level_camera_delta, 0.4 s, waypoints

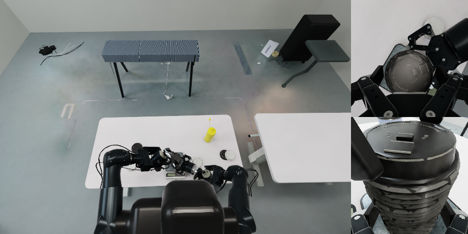R 11 1186 293, -78 44 44, 49 0 87, 84. L 14 1098 295, 41 88 24, 51 0 -86, 87. Camera 1252, 1 87 49, 100 -1 0

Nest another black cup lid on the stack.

R503501499500500500504 L488497492503500496501
